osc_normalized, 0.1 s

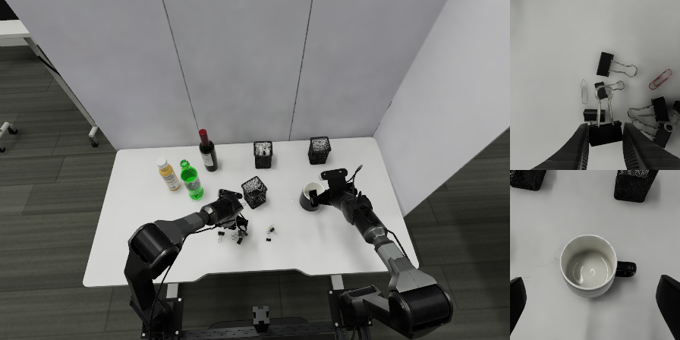R 334 -248 200, 64 12 -75, 18 -98 -1, 99. L 276 101 80, 11 17 -98, -19 -96 -19, 25. Camera -95 -14 1040, 53 0 -85, -3 -100 -2

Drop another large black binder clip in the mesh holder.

[0.000, 0.000, 0.000, 0.000, 0.000, 0.000, -1.00, 0.073, -0.075, 0.072, -0.089, -0.043, -0.001, 0.72]
